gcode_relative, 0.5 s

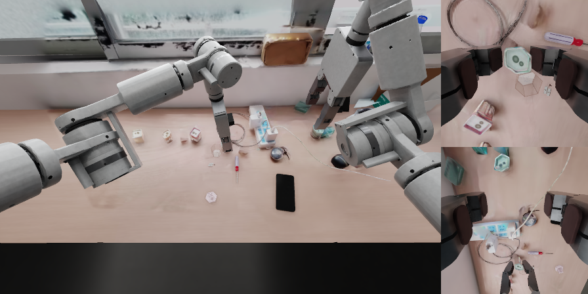R 578 -352 201, 0 -2 -100, -100 0 0, 101. L 555 -29 37, 3 -14 -99, -99 -14 -1, 43. Base. Head 0 58. Camera 65 -1 794, 53 0 -85, 0 -100 0

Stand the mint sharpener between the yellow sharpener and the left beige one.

T2 G91 G1 X0.2 Y-9.9 Z65.9 A-0.2 B0.7 C0.1 S42.1
